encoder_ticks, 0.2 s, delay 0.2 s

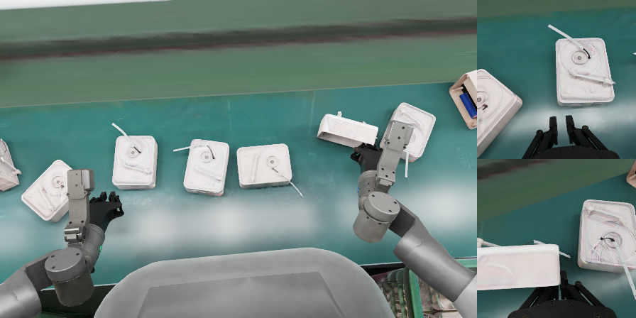R joints -6 45 -38 -105 63 1 -56, 417 -314 64, 76 -28 -59, -35 -94 0, 2. L joints -4 77 63 -123 -76 -6 44, 326 294 72, 70 0 -71, 1 -100 1, 13. Camera 116 15 921, 31 -2 -95, -6 -100 0
1977,2563,1613,856,2770,2058,1413,2,2004,2921,2759,648,1180,1976,2553,13

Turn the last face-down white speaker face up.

1931,2492,1542,972,2535,1832,1413,0,2004,2921,2759,648,1180,1976,2553,14
